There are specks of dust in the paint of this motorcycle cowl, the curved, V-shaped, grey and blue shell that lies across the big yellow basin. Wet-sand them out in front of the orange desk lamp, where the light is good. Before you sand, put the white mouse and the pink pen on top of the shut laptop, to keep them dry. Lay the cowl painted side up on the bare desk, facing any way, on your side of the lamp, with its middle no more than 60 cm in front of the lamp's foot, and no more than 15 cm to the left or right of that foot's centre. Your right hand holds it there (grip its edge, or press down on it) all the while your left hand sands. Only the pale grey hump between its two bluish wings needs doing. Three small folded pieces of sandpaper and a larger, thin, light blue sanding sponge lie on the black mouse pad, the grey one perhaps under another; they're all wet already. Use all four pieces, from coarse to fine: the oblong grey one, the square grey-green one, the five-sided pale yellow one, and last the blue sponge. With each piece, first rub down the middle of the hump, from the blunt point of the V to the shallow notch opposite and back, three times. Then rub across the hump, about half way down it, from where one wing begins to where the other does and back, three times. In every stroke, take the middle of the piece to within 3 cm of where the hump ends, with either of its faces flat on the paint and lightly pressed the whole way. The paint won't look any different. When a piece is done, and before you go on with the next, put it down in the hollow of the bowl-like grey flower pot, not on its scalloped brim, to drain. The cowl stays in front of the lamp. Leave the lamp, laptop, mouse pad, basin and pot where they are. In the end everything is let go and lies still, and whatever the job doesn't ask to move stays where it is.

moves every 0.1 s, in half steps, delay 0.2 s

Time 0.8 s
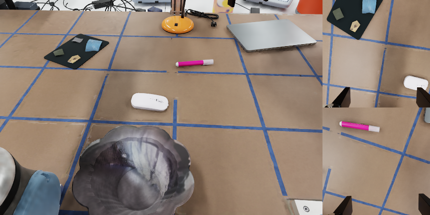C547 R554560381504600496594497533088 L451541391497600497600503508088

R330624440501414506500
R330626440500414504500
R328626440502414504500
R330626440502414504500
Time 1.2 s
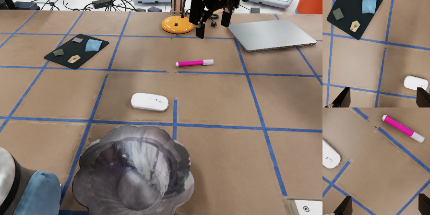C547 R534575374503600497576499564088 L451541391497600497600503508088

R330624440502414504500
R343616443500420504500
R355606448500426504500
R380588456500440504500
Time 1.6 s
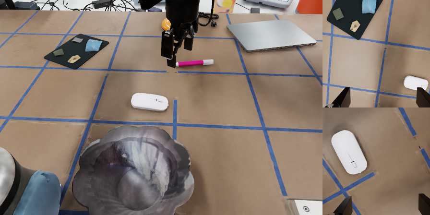C547 R514590368502600499549499587088 L451541391497600497600503508088

R401572464500450504500
R432548478500466504500
R457530486500478502500
R475516492500488502500
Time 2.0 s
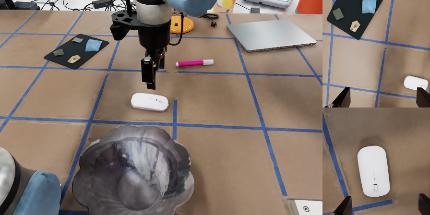C547 R499601362501600500524500597088 L451541391497600497600503508088

R486508497
R492502499
R496500500
hold
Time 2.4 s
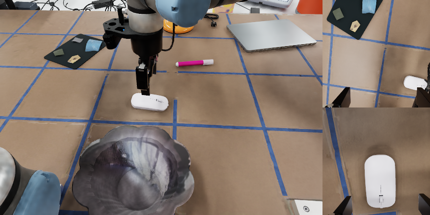C547 R495604361500600500517500599088 L451541391497600497600503508088

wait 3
R498522498
R498544494
R498566494
R497580492
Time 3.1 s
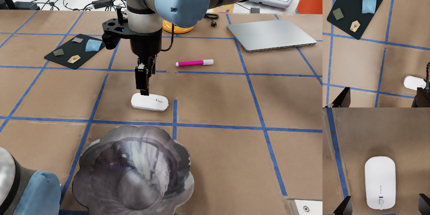C547 R494604361500600500516500599088 L451541391497600497600503508088

R499574494
R500566496
R502552496
R502544496
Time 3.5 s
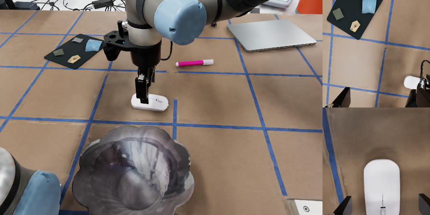C547 R494612361500600500517500599088 L451541391497600497600503508088

R502530496
R502520498
R502512498
R502508498
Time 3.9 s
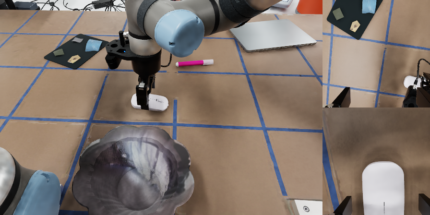C547 R494618360500600500517500599088 L451541391497600497600503508088

R502504498
R502504498
hold
hold
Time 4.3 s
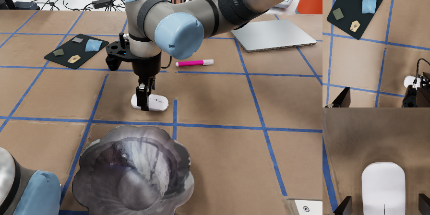C547 R494619360500600500517500599088 L451541391497600497600503508088

hold
R500500500500500500460
R500498500500498500460
R500498500500498500460
hold
R500498500500500500460
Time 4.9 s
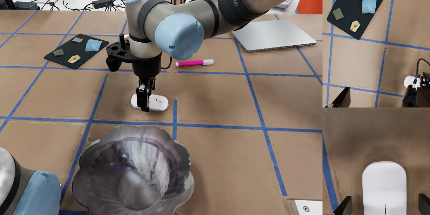C547 R494619360500600500517500599082 L451541391497600497600503508088

R500498500500500500460
R500498500500500500460
R500498500500500500460
R500498500500500500460
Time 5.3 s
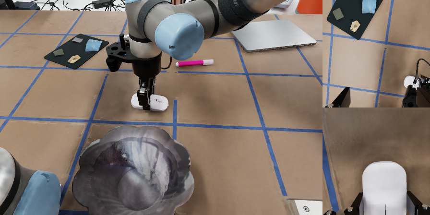C547 R494619360500600500516500599059 L451541391497600497600503508088

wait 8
R499474488
R498450474
R501418462
R506394451502502500490
R528396476502506500490
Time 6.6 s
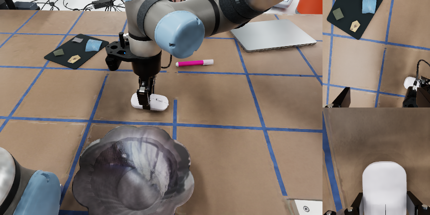C547 R494617359500600499516501599059 L451541391497600497600503508088

R550406500502510500490
R584434549502518500490
R614458589500522500490
R637476621500526500490
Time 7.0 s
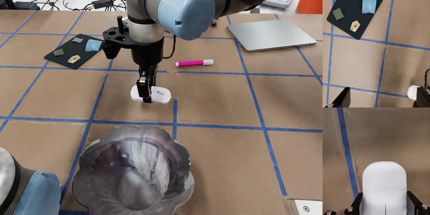C547 R497604356500600500518500598059 L451541391497600497600503508088

R650488640500528500490
R657492653500530500490
R662496657500530500490
R664500659500530500490
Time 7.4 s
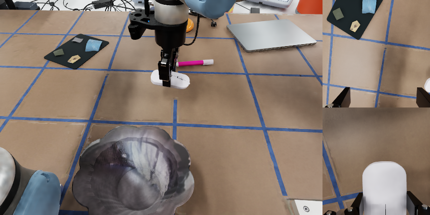C547 R511601368500600500527500596059 L451541391497600497600503508088

R666500661500530500490
R666500661500530500490
R668500661500532500490
R668500661500532500490
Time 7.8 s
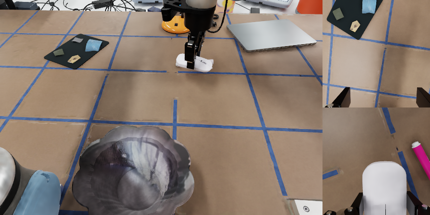C547 R531601387500600500539500592059 L451541391497600497600503508088

R668500661500532500490
R666500661500530500490
R666500663500530500490
R668500663500530500490
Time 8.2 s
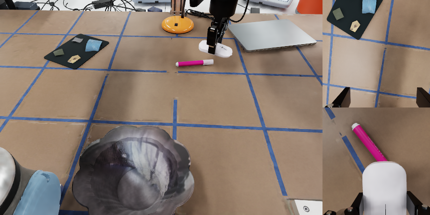C547 R550601406501600500551500586059 L451541391497600497600503508088

R668500663500530500490
R668500661500532500490
R668502661500532500490
R664504657500532500490
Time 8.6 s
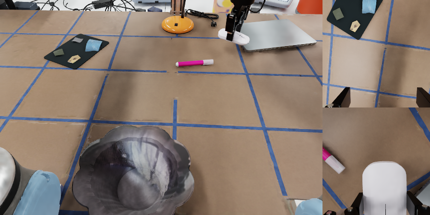C547 R570601426501600500561500579059 L451541391497600497600503508088

R661506653500530500490
R640528633500526500490
R618550611500522500490
R583566577500516500490
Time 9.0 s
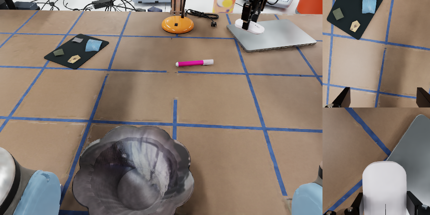C547 R589601445501600499570500571059 L451541391497600497600503508088

R556574551502510500490
R533566529502506500490
R519554516
R511542509
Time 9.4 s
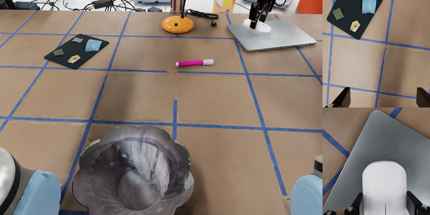C547 R601608455501600499575500566059 L451541391497600497600503508088

R506534505
R502526502
R502516502
R502510500
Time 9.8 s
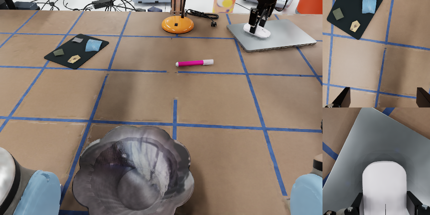C547 R602614457501600500576499565059 L451541391497600497600503508088

R502506500
R502506500
R502504500
R502504500
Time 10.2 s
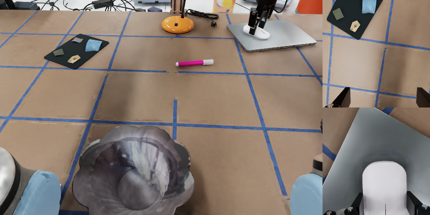C547 R602614457501600500576499565059 L451541391497600497600503508088

hold
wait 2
R500502500498500500524
R500502500498500500524
R500500500498500500524
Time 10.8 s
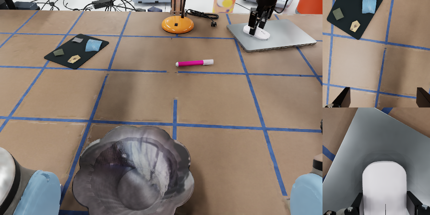C547 R603615457501600500576499565059 L451541391497600497600503508088

R500500500500500500524
R500500500500500500523
R500496502500500500507
hold
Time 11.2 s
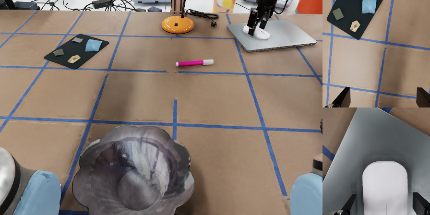C547 R603615457501600500576500565079 L451541391497600497600503508088

hold
hold
hold
hold
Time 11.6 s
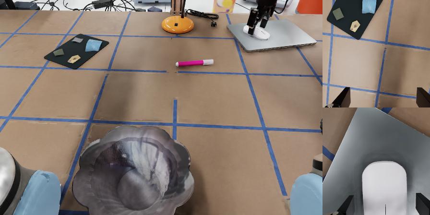C547 R603615457501600500576500565082 L451541391497600497600503508088

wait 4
R500492498
R500482498
R498448498
R498416498
R483400485502516500500
R468400473502528500500
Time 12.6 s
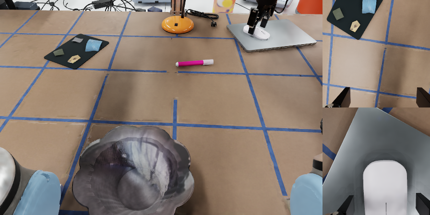C547 R603613457500600499576500565082 L451541391497600497600503508088

R437420445502554500500
R411444419500576500500
R389462397500596500500
R376472384500610500500
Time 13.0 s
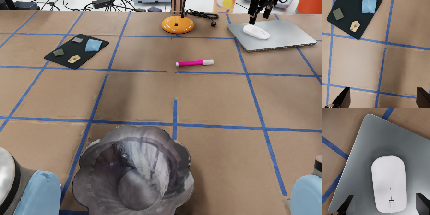C547 R599603454501600499583500556082 L451541391497600497600503508088

R367478375502618500500
R363482371502622500500
R360484367502624500500
R358484367502624500500
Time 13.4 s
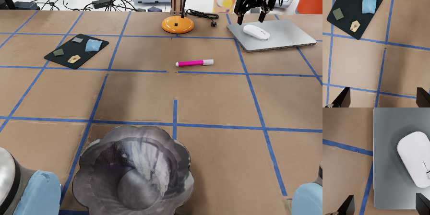C547 R585599441500600499599500515082 L451541391497600497600503508088

R358484365502624500500
R358484365500626500500
R360484365500626500500
R360484365500626500500
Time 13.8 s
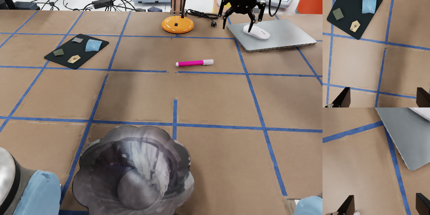C547 R568598425500600499593500464082 L451541391497600497600503508088

R360486367500624500500
R361486369502624500500
R375496398502612500500
R392504427502600500500
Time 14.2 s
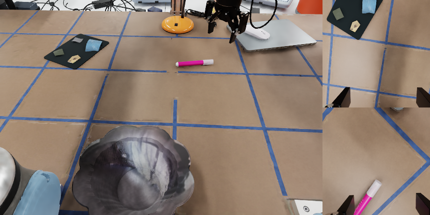C547 R551596409500600499562499422082 L451541391497600497600503508088

R418522483500578500500
R440538529500558500500
R463544559500538500500
R480546574500522500500
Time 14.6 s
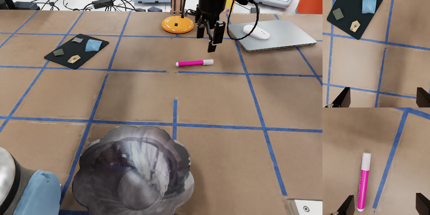C547 R537597400500600500524500403082 L451541391497600497600503508088

R491534559500512498500
R495522541
R500512524
R501506512
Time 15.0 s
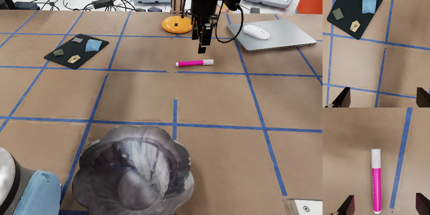C547 R534602407500600499512499401082 L451541391497600497600503508088

R501502506
hold
hold
hold
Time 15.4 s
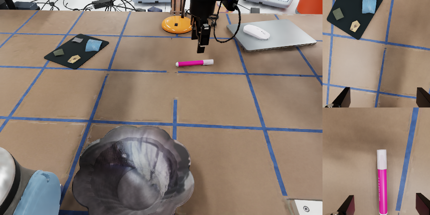C547 R534603409500600499511499401082 L451541391497600497600503508088

hold
hold
R496522496500500502462
R494544495500498502462
R492566495502498502462
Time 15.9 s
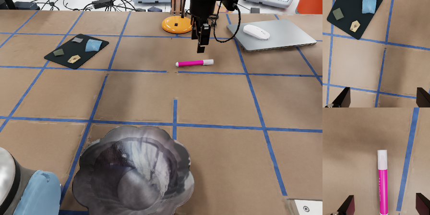C547 R534603410500600499511499401082 L451541391497600497600503508088

R492582495
R494576497500498500473
R496566498500500500487
R498552498
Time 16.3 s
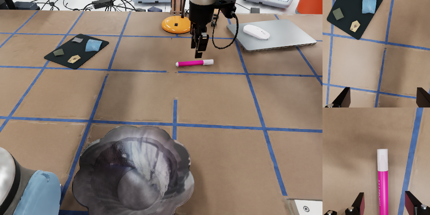C547 R533610409500600500512500401051 L451541391497600497600503508088

R498544498
R498530498
R498520498
R498512498
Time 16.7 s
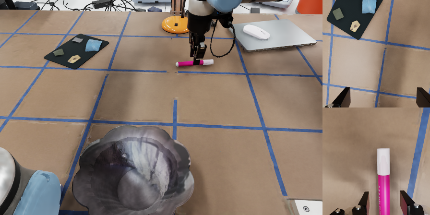C547 R533616409500600500512500401044 L451541391497600497600503508088

R500508500
R500506500
hold
hold
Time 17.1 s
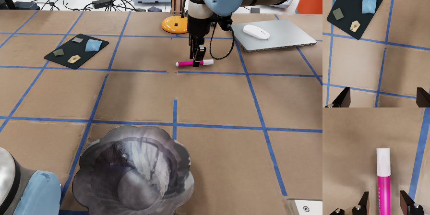C547 R533618409500600500511500401044 L451541391497600497600503508088

hold
hold
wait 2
R500498500500500500460
R500498500500500500460
